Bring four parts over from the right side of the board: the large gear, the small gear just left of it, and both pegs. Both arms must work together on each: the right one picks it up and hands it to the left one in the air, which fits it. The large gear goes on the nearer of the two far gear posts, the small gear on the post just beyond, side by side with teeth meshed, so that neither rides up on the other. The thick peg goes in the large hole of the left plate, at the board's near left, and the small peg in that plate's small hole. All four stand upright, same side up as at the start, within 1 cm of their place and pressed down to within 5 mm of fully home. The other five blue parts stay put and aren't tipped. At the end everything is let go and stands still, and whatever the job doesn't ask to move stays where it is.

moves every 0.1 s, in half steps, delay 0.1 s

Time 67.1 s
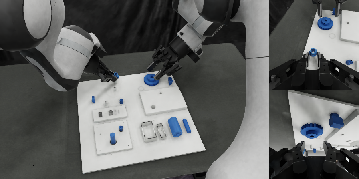C546 R514665431431564466542498409047e551547361 L477667429557578527543500410019e443539329

R499528513 L497520494
R500524514 L497522494
R499520516 L497520494
R499520516 L499518496
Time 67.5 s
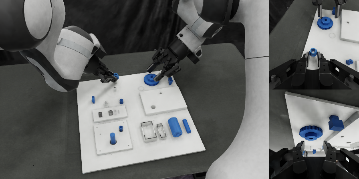C546 R514667431431564466542498409047e551548361 L477668429557578527542500409019e443539330

R499520516 L497514497
R500518514 L497512497
R499514513 L499512499
R499506513 L499508499
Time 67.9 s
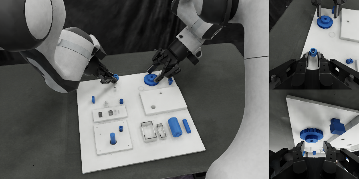C546 R514669432431564467543499410047e551549362 L477669428557578526542500409019e443540330

R499502510 L500506500
R497496506
R496494501
R496494499
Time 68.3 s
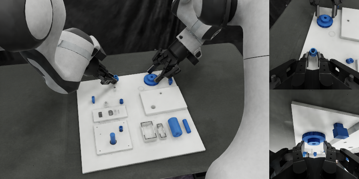C546 R514670433431564467543500410047e552551363 L477669428557578526543500409019e443540330

R497496497
R499496496
R499496496
R500496494
R501496496
R501496496
R501496496
R501496496500500500460 L499506501
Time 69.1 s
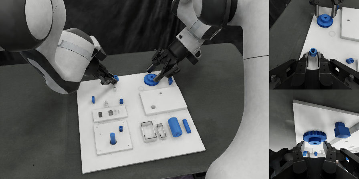C546 R514670433430564468542500409047e552551363 L477670428557578526543500410019e443540330

R501496496500500500460 L499510501
R501482496499500499460 L499514501
R501468496499500499469 L499518501
R501456496499500499470 L499516501
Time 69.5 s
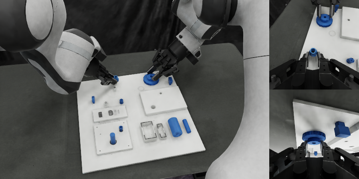C546 R513669433430564467543500410030e552550363 L477670428557578526543500409019e443541331

R504446496500500497470 L499512501
R506448494 L499508501499500499514
R508456491 L499504501499500499512
R482468476496502496490 L499502501499500499512
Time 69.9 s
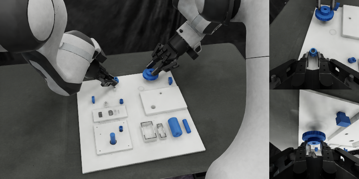C546 R513663434429563468543502410030e552548361 L476672428556578526543500410022e443542331

R455478463494500494490 L500498503499500499506
R452486463494500494490 L503494503
R433488462497500494490 L493482499
R424488463499502493490 L482470493
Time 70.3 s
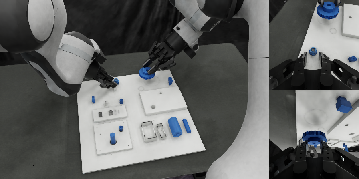C546 R508659431429562466544501410030e551544358 L476673428556578526543499410031e443542332

R441492472500504492490 L482468493
R465494482500506492490 L473456484
R486498492501506493490 L469448475
R501500499501506493490 L499438462500504500540
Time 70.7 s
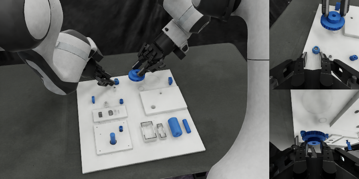C546 R499658427430562465545500411030e547542356 L473671429557578528544499410031e442541331

R504500501500506494490 L527434450499504501540
R504502501500506494490 L549436442499504501540
R504500501500506494490 L545450446499504501531
R503500500501504496490 L545468455497502503520
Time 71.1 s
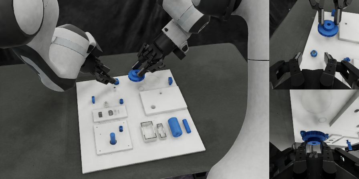C546 R499658427430563466544500410030e547541356 L476664427558576528543500409061e442537328

L540482466496498501508
L535492473496496501500
L532494479496494501500
L528496480496494501500
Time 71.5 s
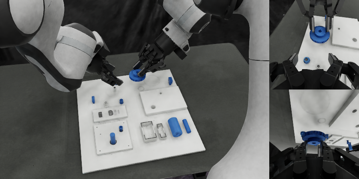C546 R500657427431564467543500410030e547540355 L482662424559576527540500409075e443535325

R496502501 L525496483496494501500
R496502501 L523498483497494503500
L521498484497494503500
L523500486497494503500
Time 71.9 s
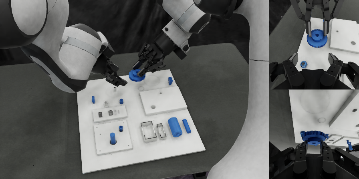C546 R499657426431564467543500410030e547540355 L486662424559576527541500409075e444535325

L518500487496496501500
L513500487496496501500
L506500489496494501500
L504500490496494501500
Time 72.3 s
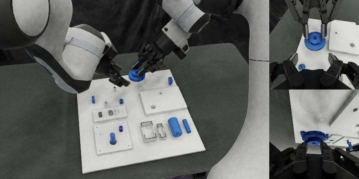C546 R499657426431564467543500410030e547540355 L488662423559576527540501408075e445535325

L504500490496494501500
L504498490496494501500
L504498490
L503498492
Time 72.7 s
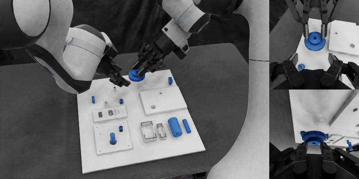C546 R499657426431564467543500410030e547540355 L488662423559576527542500409075e445535325

L499496493
L497496494
L494494497
L494492497
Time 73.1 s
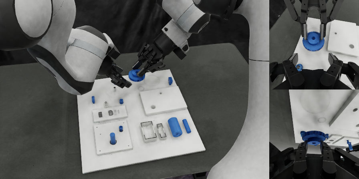C546 R499657426431564467543500410030e547540355 L489663422558577527543499410075e446535325

L496492499
L500492497
L503496497
L503498497
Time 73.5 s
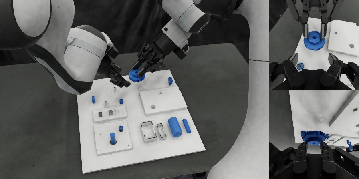C546 R499657427431564467543500410030e547540355 L488662422558577527543499410075e446534324

hold
hold
hold
hold
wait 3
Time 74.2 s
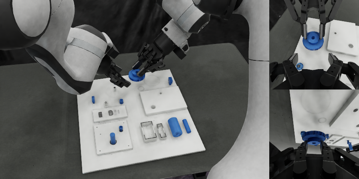C546 R499658427431564467543500410030e547540355 L488662422558577527543499410075e446534324

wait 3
L513502507
L525504514
L535504518
L541506524
L535508527
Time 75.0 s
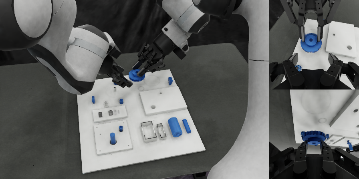C546 R499658427431564467543500410030e547540355 L491661421559577526542498409075e447534324

L530512530
L523516531
L520518531
L520518531
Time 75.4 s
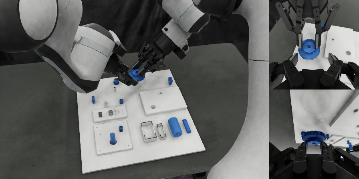C546 R499658427431564467543500410030e547540355 L495660422560576526542498409075e448534324

L518518530
L517516528
L516516527
L511514525
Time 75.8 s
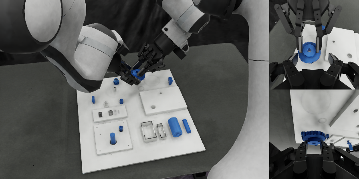C546 R499658427431564467543500410030e547540355 L497661424560576526542498409075e449536325

L507514524
L504514521
L503514520
L503516520
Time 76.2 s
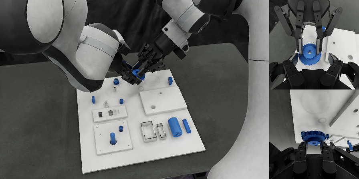C546 R499658427431564467543500410030e547540355 L498661424560576526543498410075e450536325

L503514517
L504512513
L501506507
hold
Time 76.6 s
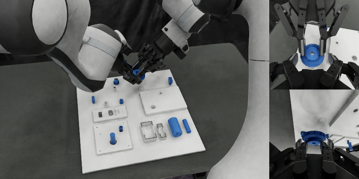C546 R499658427431564467543500410030e547540355 L499663427558577527543499410075e450538327

L497496500
L496494499
L497494497
L497494497
L499494496
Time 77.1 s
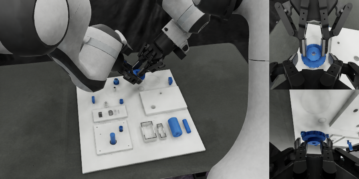C546 R499658427431564467543500410030e547540355 L499663427558577527543499410075e450539328

L499496496
L500496494
L500496494
L500496494
L500496494
L499496496
L499498496
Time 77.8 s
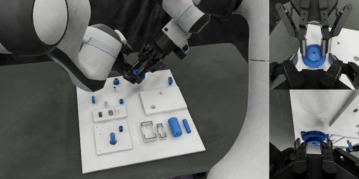C546 R499658427431564467543500410030e547540355 L499663427558577527543499410075e450539328

L499500493
L499500493
L499500493
L499500496
hold
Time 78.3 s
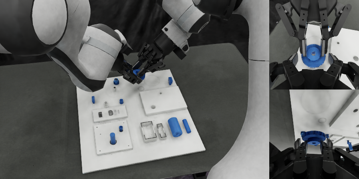C546 R499658427431564467543500410030e547540355 L498663427558577527543499410075e450538327

hold
hold
hold
L500500500500502500460
L500500500500502500460
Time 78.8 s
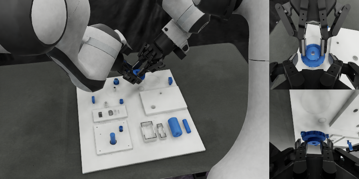C546 R499658427431564467543500410030e547540355 L498662427558577527543499410074e450538327

L500500500500500500460
L500500500500500500460
L500502500500500500460
L500502500500500500460
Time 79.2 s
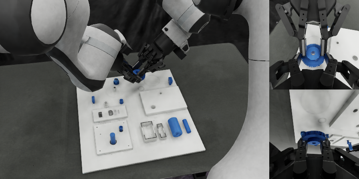C546 R499658427431564467543500410030e547540355 L498662427558577527543499410057e450538327

L500502500500500500460
hold
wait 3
R500500500500500500514
R500500500500500500511
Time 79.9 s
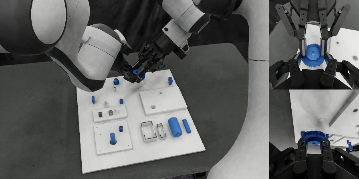C546 R499658427431564467543500410030e547540355 L498662427558577527543499410057e450538327

R500500500500500500511
R500500500500500500505
hold
hold
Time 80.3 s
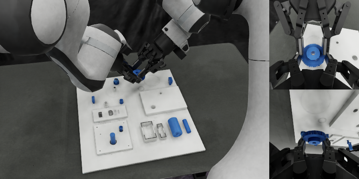C546 R499658427431564467543500410041e547540355 L498662427558577526543499409057e450538327

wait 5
R517484508
R535468515
R552450524 L480500494
R567438527 L462498487
R569436524 L436496476
R567440521 L418492466
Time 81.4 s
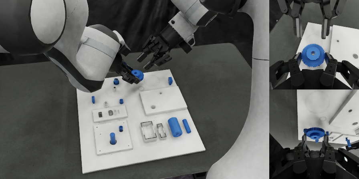C546 R505650431429563468542501409041e550539354 L496663426558577526543499410057e449538327

R552456513497498494500 L425486468501502501490
R533478504497498494500 L432484466
R517496497497496494500 L446486469
R508508491497496494500 L456490470
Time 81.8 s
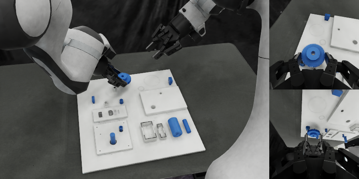C546 R512642434428563469541502409041e553537353 L484664423557578526543499410057e445535326

R506510492497496492500 L462492473
R506510492497496492500 L472492480
R506510492499496493500 L483498486
R503508494499496496500 L493502490
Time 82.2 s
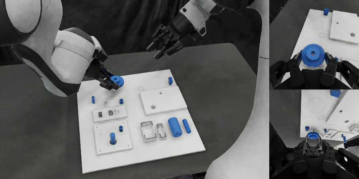C546 R513643434429563468541501409041e553537353 L478665420556579526543499410057e443534324

R500506497 L500506494
R500504500 L501510496
L501512499
L501518501
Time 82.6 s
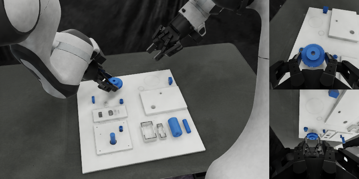C546 R513643433431564467543500410041e553537353 L477666419556579525542499409057e442534325

R503502503 L503516503
R503502503 L501512504
L501508507
L503504508
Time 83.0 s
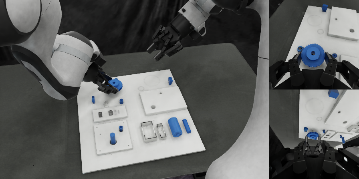C546 R513643433431564467543500410041e553537353 L477667418557579525542499409057e442534325

L503502508
L503502508
L503502508
L501504507
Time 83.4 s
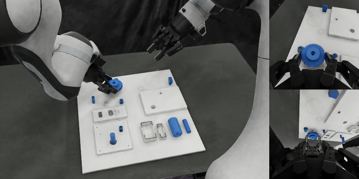C546 R513643433431564467543500410041e553537353 L477667418557578526542499409057e442534325

L501502507
L501502507
L503500508
L501500507
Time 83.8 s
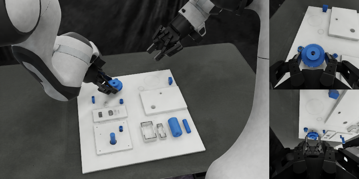C546 R513644433431564467543500410041e553537353 L477668418557578526542499409057e442535325

L501500504
hold
hold
hold
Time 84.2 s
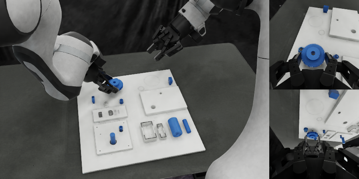C546 R513644433431564467543500410041e553537353 L478668419558577526542500409057e442535326

L501502504
L501504507
L501506507
L500508503
L500510500
L499512499
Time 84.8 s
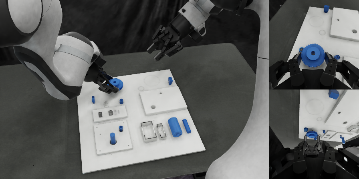C546 R513644433431564467543500410041e553537353 L478668420558577526542499409057e442536326

L499510496
L499510496
L499508496
L497510494
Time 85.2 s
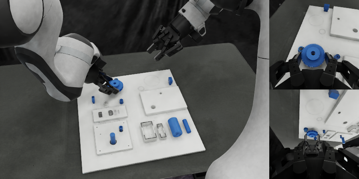C546 R513644433431564467543500410041e553537353 L478669419558577526542499409057e442536327

L497510494
L497510494
L497510494
L497510494
